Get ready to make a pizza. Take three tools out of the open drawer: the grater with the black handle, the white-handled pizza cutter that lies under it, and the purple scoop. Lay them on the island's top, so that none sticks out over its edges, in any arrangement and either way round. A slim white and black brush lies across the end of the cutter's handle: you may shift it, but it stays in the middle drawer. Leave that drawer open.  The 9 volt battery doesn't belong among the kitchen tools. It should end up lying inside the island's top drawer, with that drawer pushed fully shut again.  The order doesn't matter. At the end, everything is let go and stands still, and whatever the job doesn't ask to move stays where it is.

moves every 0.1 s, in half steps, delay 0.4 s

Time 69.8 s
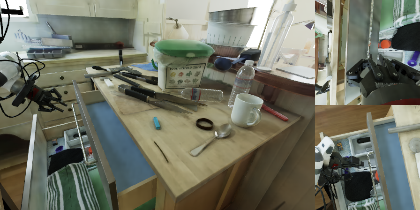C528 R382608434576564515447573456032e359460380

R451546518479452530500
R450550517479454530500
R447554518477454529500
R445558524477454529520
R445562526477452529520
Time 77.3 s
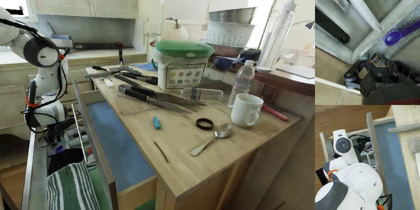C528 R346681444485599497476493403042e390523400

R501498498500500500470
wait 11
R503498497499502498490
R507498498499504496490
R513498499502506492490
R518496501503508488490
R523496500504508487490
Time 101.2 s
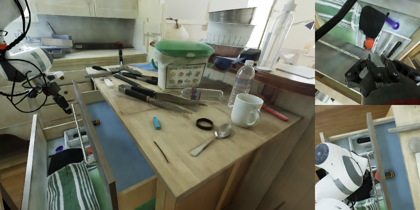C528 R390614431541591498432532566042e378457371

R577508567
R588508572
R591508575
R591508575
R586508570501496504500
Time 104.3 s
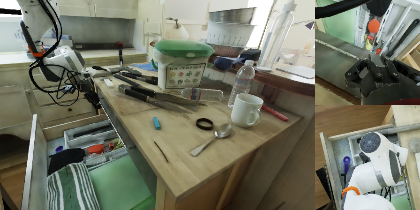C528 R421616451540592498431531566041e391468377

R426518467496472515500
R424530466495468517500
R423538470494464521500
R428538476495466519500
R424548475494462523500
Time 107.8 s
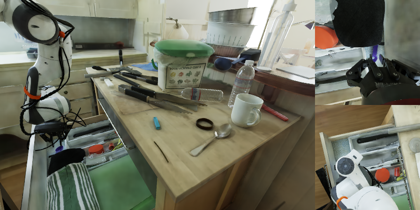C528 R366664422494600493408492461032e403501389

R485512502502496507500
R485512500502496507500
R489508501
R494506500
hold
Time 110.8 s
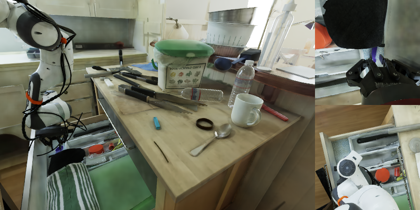C528 R364670420490599493410488458032e402506391

R492538508
R493538509
R493534509
R494532507
R494526507
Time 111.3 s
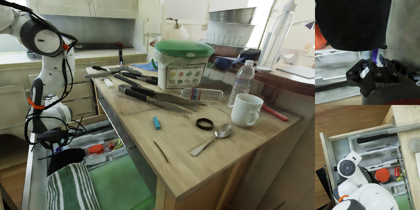C528 R364675420490599493411488457032e402511392

R494522507
R494518507
R494516507
R494516507
R494514507
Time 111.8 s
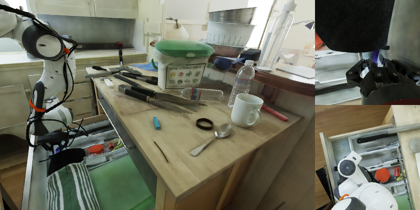C528 R363678420490599493411488457032e402515392

R495514505
R495510503
R498506501
hold
hold
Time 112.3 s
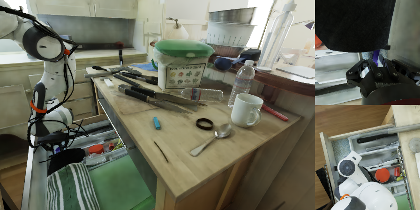C528 R363679420490599494410489457032e402516393

hold
hold
hold
hold
hold
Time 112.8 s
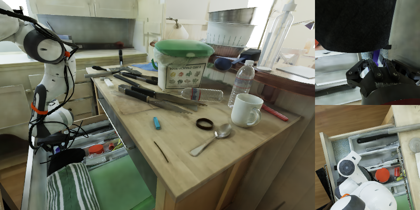C528 R362680421490599495410489458032e402517393

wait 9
R501496498500498500468
R501496498500498500468
R501498498500498500472
R502498499500498500477
R502500501500498500477
R502500501500498500477
hold
hold
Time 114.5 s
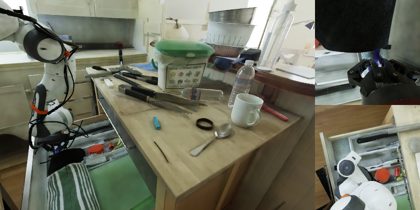C528 R362680421490599495410489457023e402517393

hold
hold
hold
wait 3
R492498508
R485494517
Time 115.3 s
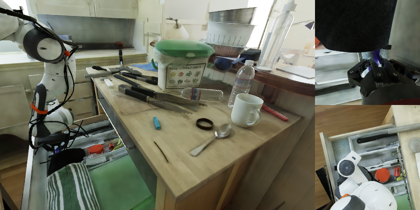C528 R363680421490599495411489456023e401516393

R477482531
R467470543
R476444541
R487422532
R509400521495500495490
R525384515495500495490
R543368510495500495490
R557356505495500495490
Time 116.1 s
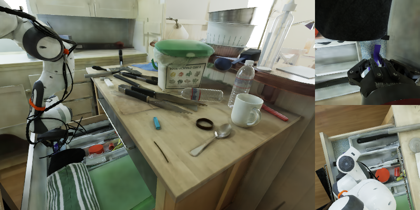C528 R358674427488599496411487457023e401512392

R554372499495500496490
R548390493493500496490
R528430487493500496490
R510462486494500498490
R499484489
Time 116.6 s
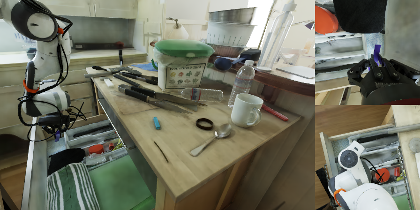C528 R363656433489599497410488457023e402497388

R496494493
R497496497
R500496500
R499496502
R501496502
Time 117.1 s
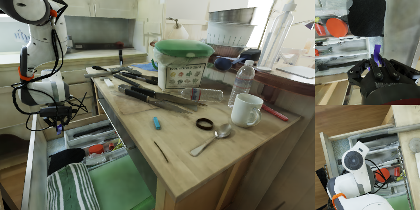C528 R368645432489599496411489457023e405487380

hold
hold
hold
hold
hold
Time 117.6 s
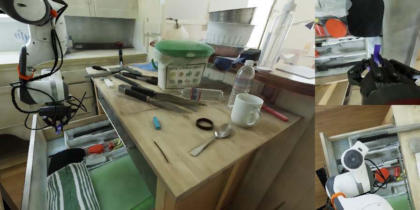C528 R368644432490599494410488457023e405487380

hold
R513484497
R525468490
R552434479501498498490
R572406466
R587386456501496498490
R593376449
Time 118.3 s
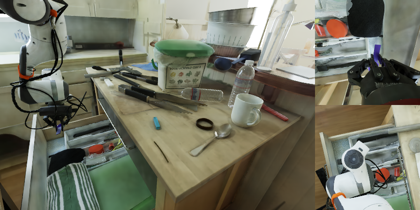C528 R369643432490599494410488457023e406484377

R594374445499496498490
R590374444
R587376447499494498490
R589376450501494496490
R590378452501494496490
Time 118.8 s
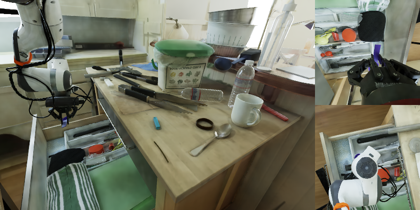C528 R383628429489599495411488457023e407473364

R591378455502496494490
R595382456502496494490
R599384459502496494490
R608392462502496492490e402444458
R616398464502496492490e415456468
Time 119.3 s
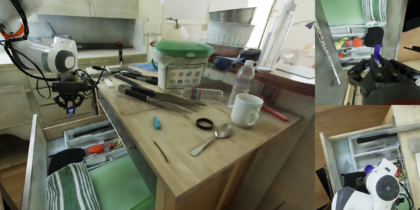C528 R401603420487599494412486454023e400456342

R625406468502496492490
R634410475502496492490
R628420486504496495490
R622428495505496495490
R615436499505498495490
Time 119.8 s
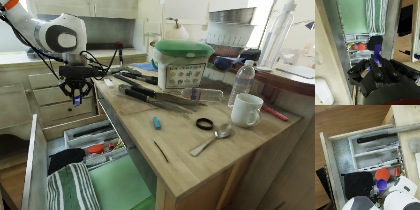C528 R418585410488599493413486452023e387447331

R583452509507498498490
R585456507507498498490
R592456505507498498490
R605452502507498498490
R590460506507500498490
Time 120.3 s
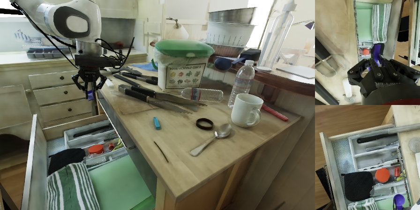C528 R436575404490599491414486450023e384446328

R594466505507498498490
R598472505507498498490
R594476505507498498490
R591492509507500498490
R586504512507500498490
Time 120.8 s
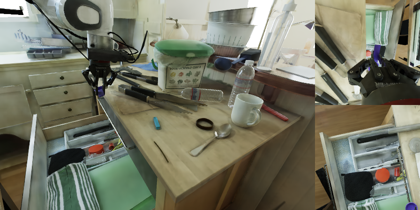C528 R448569401489599491415486449022e388447326

R571510514
R562518515
R554522515
R552524514
R548522515
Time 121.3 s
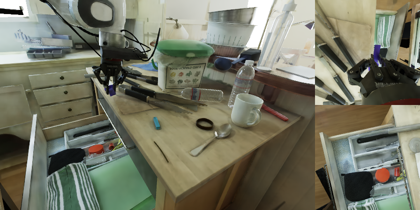C528 R458568400490599492415487448022e393450324

R544516514e534524503
R539514515
R540516513502504494490
R538518513502502494490
R538516513504502495490
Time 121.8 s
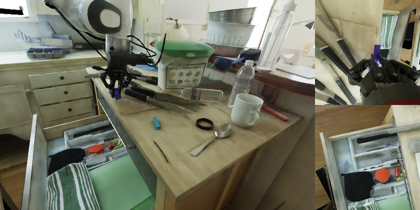C528 R463572400489599493416486447022e399454323

R536514514504504495490
R536514514504504495490
R536512514504504495490
R534510514504504493490
R534506514504506493490
